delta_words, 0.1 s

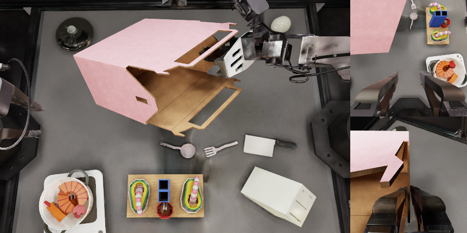R 61 523 277, -73 60 33, 63 39 68, 2. L -258 446 105, 47 88 0, -1 0 -100, 35. Camera 698, -1 97 24, 100 1 0

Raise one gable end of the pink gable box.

R left 16 up 15 near 12 tipnear 8 cw 7 tipright 2 close 2 L right 4 down 1 tipleft 1 open 1
